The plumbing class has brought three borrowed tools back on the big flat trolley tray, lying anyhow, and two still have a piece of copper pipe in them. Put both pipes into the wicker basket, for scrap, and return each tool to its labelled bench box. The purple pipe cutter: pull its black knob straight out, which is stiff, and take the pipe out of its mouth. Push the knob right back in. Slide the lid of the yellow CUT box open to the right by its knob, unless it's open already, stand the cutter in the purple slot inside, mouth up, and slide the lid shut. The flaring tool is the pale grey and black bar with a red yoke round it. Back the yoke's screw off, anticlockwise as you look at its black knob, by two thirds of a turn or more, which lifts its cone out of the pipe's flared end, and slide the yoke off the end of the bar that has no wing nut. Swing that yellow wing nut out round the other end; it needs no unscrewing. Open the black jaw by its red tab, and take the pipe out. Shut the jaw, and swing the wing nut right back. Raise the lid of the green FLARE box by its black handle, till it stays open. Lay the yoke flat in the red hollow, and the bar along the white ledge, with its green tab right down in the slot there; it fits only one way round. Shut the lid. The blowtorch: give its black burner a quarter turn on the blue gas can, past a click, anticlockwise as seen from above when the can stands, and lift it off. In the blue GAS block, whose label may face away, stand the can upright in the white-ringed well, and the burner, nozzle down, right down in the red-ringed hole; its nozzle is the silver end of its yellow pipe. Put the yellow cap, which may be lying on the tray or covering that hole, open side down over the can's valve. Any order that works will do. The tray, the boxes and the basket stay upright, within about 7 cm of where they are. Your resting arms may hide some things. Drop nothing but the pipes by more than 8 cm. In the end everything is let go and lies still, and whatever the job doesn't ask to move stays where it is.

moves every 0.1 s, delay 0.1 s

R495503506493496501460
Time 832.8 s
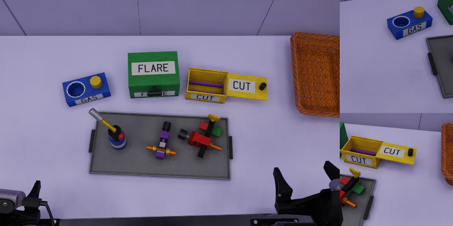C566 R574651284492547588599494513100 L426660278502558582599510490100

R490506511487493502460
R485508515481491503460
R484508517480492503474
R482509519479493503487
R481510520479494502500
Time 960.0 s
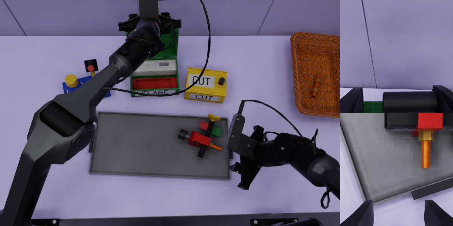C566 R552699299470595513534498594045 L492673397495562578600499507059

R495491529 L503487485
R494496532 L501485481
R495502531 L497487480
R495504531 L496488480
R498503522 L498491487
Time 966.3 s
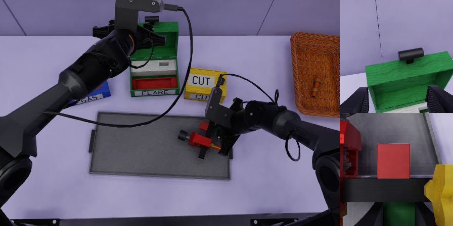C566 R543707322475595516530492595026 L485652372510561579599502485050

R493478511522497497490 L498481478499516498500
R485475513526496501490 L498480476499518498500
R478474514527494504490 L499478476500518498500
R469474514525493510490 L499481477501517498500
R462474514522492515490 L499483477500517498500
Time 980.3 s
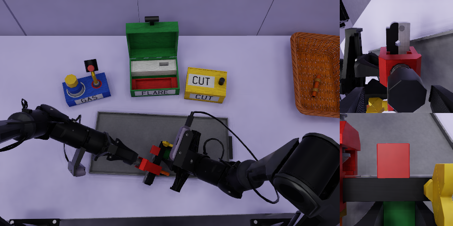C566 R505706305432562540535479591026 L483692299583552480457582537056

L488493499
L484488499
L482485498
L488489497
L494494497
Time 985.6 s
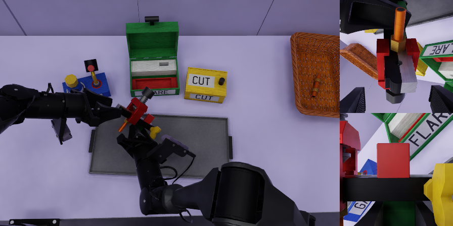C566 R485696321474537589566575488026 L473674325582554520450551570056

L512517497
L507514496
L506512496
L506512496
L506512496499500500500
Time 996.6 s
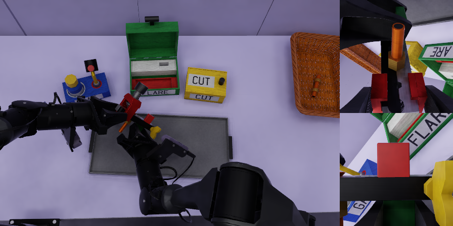C566 R485697321474537589565575488026 L476679324583549526449549571044

L482477506500501503490
R504503500 L479473508501500502490
R506504500 L478471511502497500490
R509508501498502498490 L483477511504496499490
R510509501498502498490 L490485510504497500490
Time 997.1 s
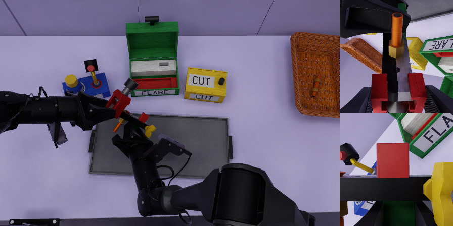C566 R482694321470534589564576492026 L470672324584550523451550571044

R508508501498502498490 L495491509503497500490
R499502500 L500495504
R493499499501497498490 L503496501
R493498498501497498490 L503496501
R494498498501497499490 L503497501
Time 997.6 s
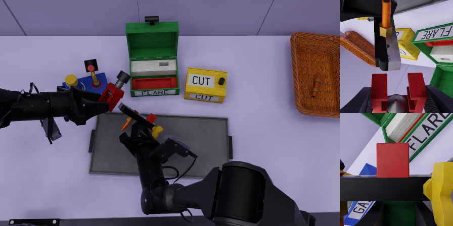C566 R487696322476537590565575486026 L467669327583549528448548571044

R494498498 L503498500
R495498498 L502499500
R495499499
R497499499
R498500499
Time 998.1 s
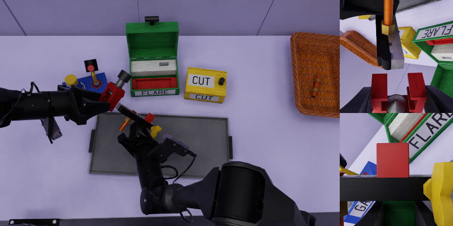C566 R486696322474537589565575488026 L467669327583549528448547571044

hold
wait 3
R506506499501497496490 L494489502501503503490
R510511499502495491490 L488478504502505506490
R513512499504491486490 L489475508503510511490
R514509501506489482490 L493479510504513515490
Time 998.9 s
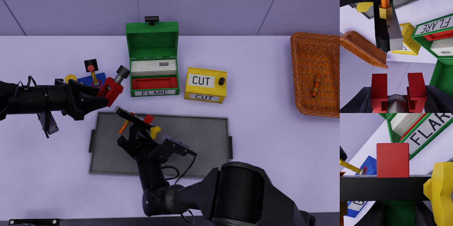C566 R486698320471537588569572493026 L466664329582551526449543574044

R514504503507488480490 L501490516504514517490
R514500504508488480490 L507502520502514518490
R514494505508488481490 L513515525502514518490
R514489506509487483490 L516521529502514518490
R510489506506492489490 L511519521501510512490
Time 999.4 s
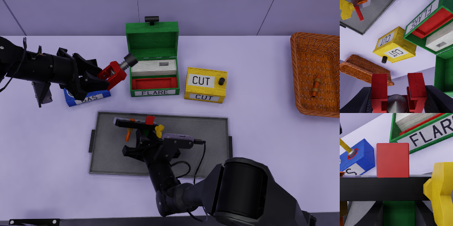C566 R490700320465538585586550514026 L468659338572567517456526586044

R510488506506493490490 L511522521501508512490
R511486506507492490490 L513525523502509512490
R511487505507492490490 L514524523502509512490
R512484507508493490490 L514528523503509512490
R512481507508492490490 L514531524503509513490
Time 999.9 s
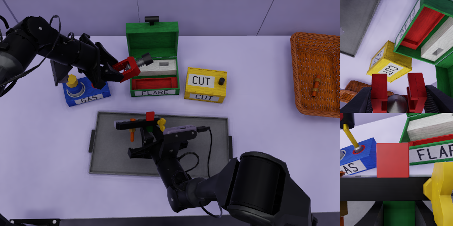C566 R492696322458536583589533530026 L474667348563577510466516593044

R511481507508493491490 L513531523503508513490
R512479508509493491490 L513534522503509513490
R512478508510493491490 L512537522504509514490
R512478508510493491490 L510535520504509513490
R512475509511493491490 L509538518504509514490
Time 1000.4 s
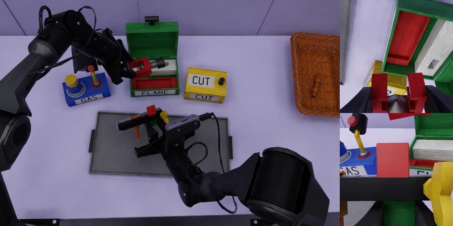C566 R495689324453532582588516545026 L482679357551586506477507597044

R512473509513493491490 L507540517504510515490
R512476508511494492490 L505535513504509513490
R512472509513494491490 L501537509503509512490
R514467510515494490490 L499540507504509512490
R515464511518494489490 L497529506503506509490
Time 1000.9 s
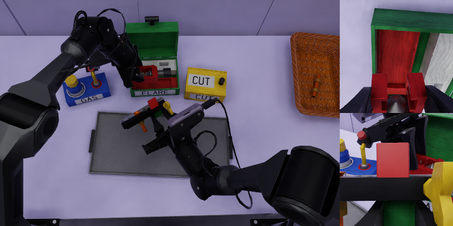C566 R499679327447526581583495556026 L485693361537593503488502599044

R515464511519494489490 L497517505503504505490
R515465511519494488490 L497506506503502502490
R515466510519495489490 L497502507504501502490
R511476507513498492490 L497501507503500502490
R510480506512499493490 L497502506503500501490
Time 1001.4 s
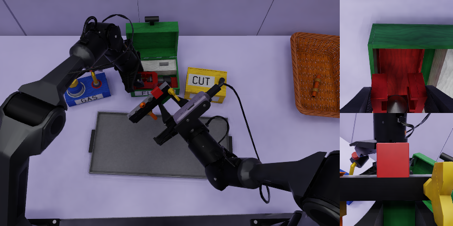C566 R503666331442515580573466560026 L485699361532595501493501600044

R511481506511499494490 L498502505
R511481506511499494490 L498502503
R510484505508500496490 L498503500
R509487504507500497490 L498503499
R509488504506501497490 L498502499
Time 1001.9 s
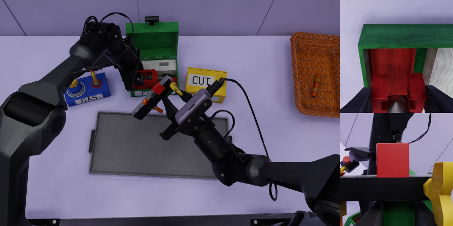C566 R505660332440509579566450556026 L485699363532595504493498600044

R509488504506501497490 L498502499
R509487505507501497490 L499501499
R509488505507500497490 L499501500
R509489504506501498490
R507490503504501500490
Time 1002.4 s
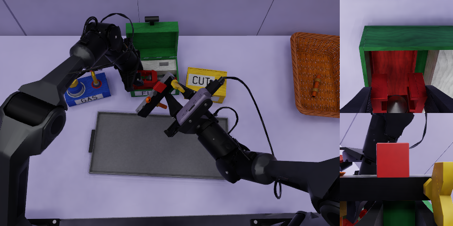C566 R506658333438507579561440553026 L485699363532595504493498600044

R506492502
R506493502501502502490
R507494503500502503490
R507494503500502503490
R506494503500502503490
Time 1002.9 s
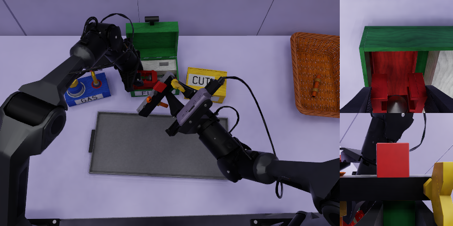C566 R506657334438506578559438551026 L485699363532595504493499600044

R505496502499502503490
R503498501
R503499501
R502499501
hold
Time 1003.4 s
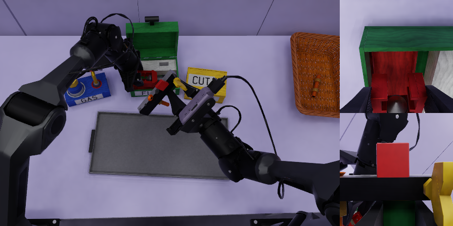C566 R507655334439505579561439551026 L485699363532595504493499600044

hold
hold
hold
hold
hold
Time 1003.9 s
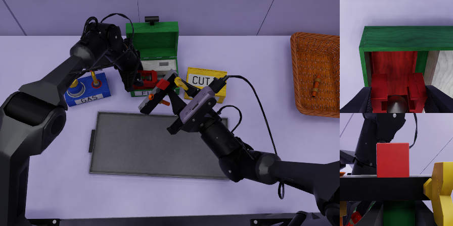C566 R508655334439505579561440551026 L485699363532595504493498600044

L500503499
L500506499
L500508500500500501490
L500510500
L499511500
L499510500
L499508500
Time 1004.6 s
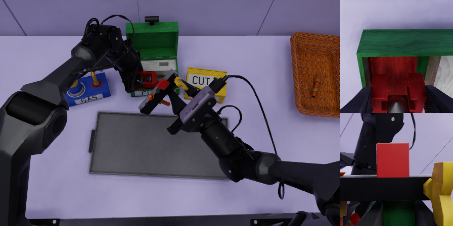C566 R508655334439505579561440551026 L485702363531595503493499600044

L499506500
L499504500
L499503499
L499503499
L499502499
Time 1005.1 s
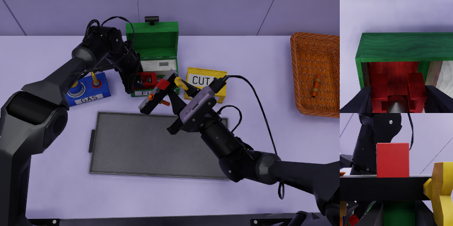C566 R508655334439505579561440551026 L485703363531595503493499600044

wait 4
L502499500
L503499499
L503499500
L503499500
L503499499
L503499499
L503499499
L502499499
L502499500
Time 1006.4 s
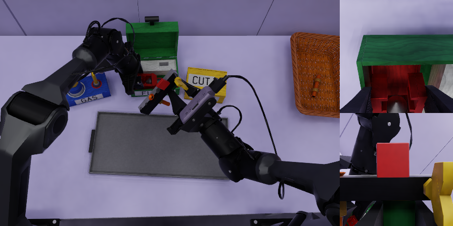C566 R508655334439505579561440551026 L485704362531595503493499600044

hold
hold
hold
L500499501501499500514
L500499501501499500511
L500499500501500500508
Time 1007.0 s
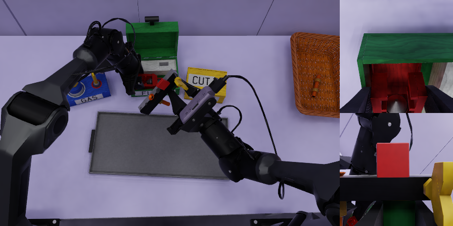C566 R508655334439505579561440551026 L485703363531595504493498600049

L499501498
L499503497
L499504497
L499492494
L499479491
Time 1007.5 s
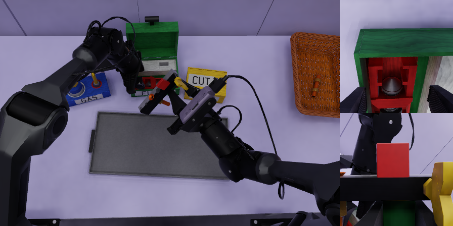C566 R508655334439505579561440551026 L486702363531595505493497600053

L499481492
L499489494
L498498496
L498502496
L498502496
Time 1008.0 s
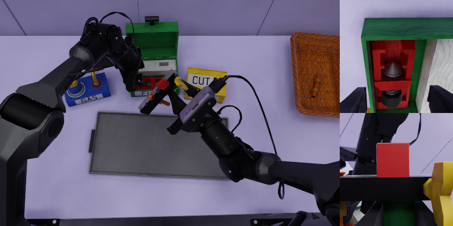C566 R508655334439505579561440551026 L486697362532594507493495600053

L498502497
L498502497
L499501498
hold
hold
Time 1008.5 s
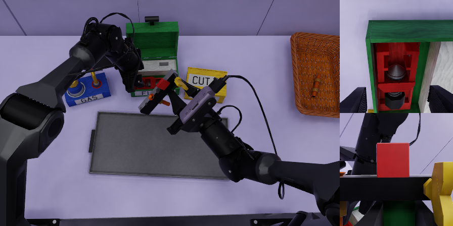C566 R508655334439505579561440551026 L486697361531595505493497600053

hold
hold
R499500499 L498487500502501502460
R499500498501500501490 L496474500505503503460
L493461499510505505461
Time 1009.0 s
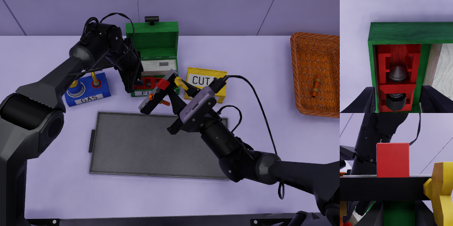C566 R508655334440505579561440551026 L485696361530595505493497600030

L492453500515507505479
L493463500513506505500
L492466498512506504500
L492465497513506503500
R500503499 L492460497514506503500
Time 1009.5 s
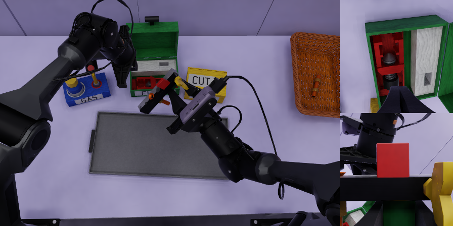C566 R508654334440503580562440550026 L481681359524596517501482598000

R500504500 L494456496515506502500
R500503500 L495455494515506502500
L496457493514506501500
L498457490515507501500
L500457488515508501500
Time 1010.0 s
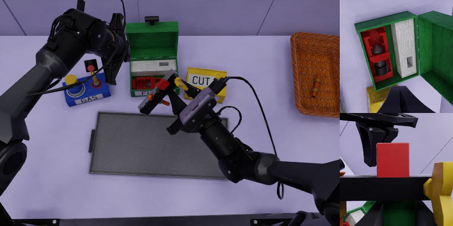C566 R508655334440503580562439550026 L478663356523592532509466594000

L501458487515508501500
L504459485515509501500
L506461482515509501500
L508463481514510501500
L512466478514511501500
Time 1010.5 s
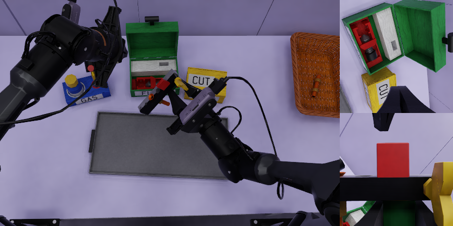C566 R508655334440504580562440550026 L479647348525586545519450584000

L515469476514513502500
L515473477512512502500
L520479476511514502500
L524484473511515503500
L523488477509514503500
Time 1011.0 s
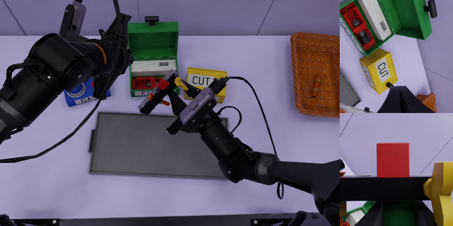C566 R508655334440503580562440550026 L485636337531579552534439572000

L525495477508514503500
L527501478507514504500
L528504478506514504500
L525506484505512504500
L521507489504510504500
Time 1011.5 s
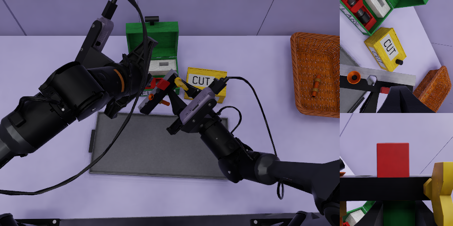C566 R508655334440503580562440550026 L495637326536578551550438560000

L518507493503508503500
L516509495502507503500
L514510497502506503500
L513509498502505503500
L512508499502505502500
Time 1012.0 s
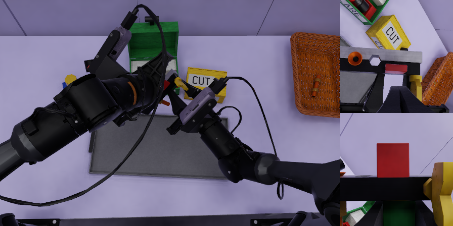C566 R508655334440504580562440550026 L500639322537579550557439554000

L512507499502505502500
L511507499502505502500
L511507499502504502500
L509505500501503501500
L507504501
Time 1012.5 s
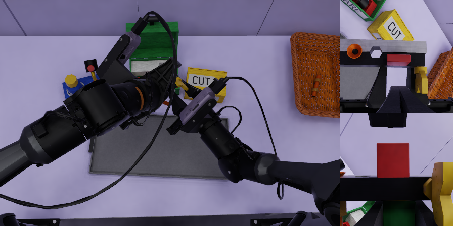C566 R508655334440504580562440550026 L503641321537579549561440552000

L506502502
L505502502
L505502502
L505502502
L505501502
L503500501
L502499500
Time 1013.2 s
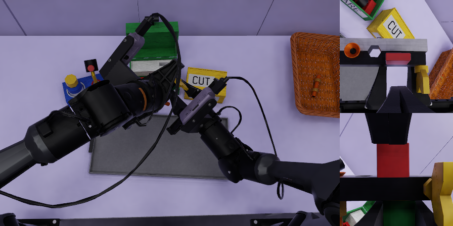C566 R508655334440504580562440550026 L504642321537579548562440551000

hold
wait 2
L507507507501501499500
L513515514501502498500
L515511514
L514504511
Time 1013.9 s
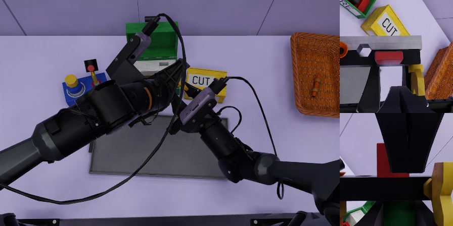C566 R508655334440504580562440550026 L507644323539578549563438548000

L511492512
L509484515
L507484517
L506485519
L505488518
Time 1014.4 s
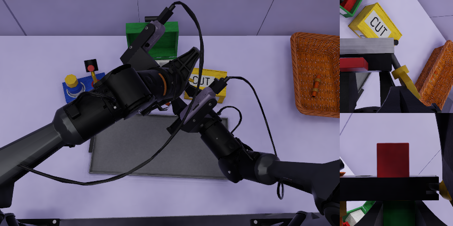C566 R508655334440504580563440550026 L513641329540578548563439548000

L504490516
L501493510
L498495505
L489485495
L482473488
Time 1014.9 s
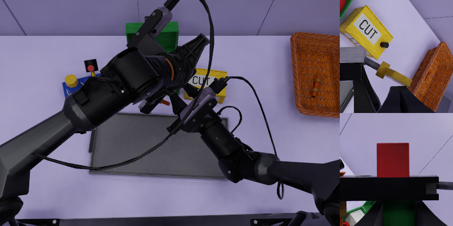C566 R508655334440504580563440550026 L516638333540578548563438547000

L473484486
L469495487
L471507490
L481508495
L484506497
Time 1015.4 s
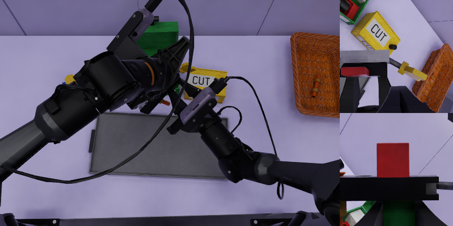C566 R508655334440504580563440550026 L507636328539579548563439548000

L485504496
L485504496
L487503497
L488502498
L489502498
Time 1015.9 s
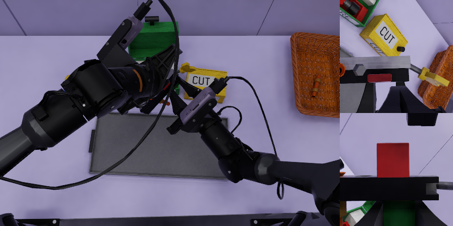C566 R508655334440504580563440550026 L502639327539579548563439548000

L489502497
L489502497
L491501498
L493499499
L495498499
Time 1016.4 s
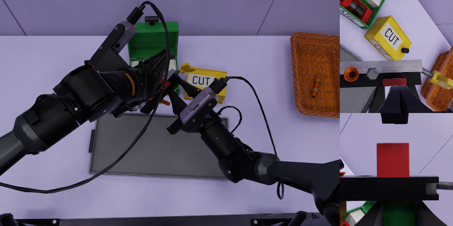C566 R508655334440504580563440550026 L500641326539579548563439548000

L496498499
L496498499
L496498499
L497498499
L498499500
